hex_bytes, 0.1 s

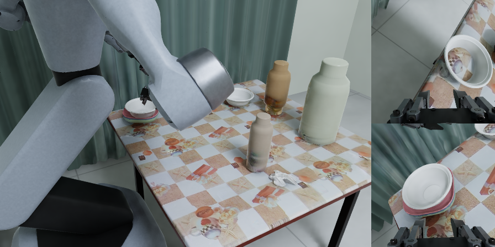R -124 494 962, -26 68 68, 92 38 -4, 39. L -96 514 1247, 58 78 21, 76 -44 -48, 37. Camera 620, 0 51 86, 100 0 0

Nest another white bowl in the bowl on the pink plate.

8008008008008008008CC89B84086B80080080092A
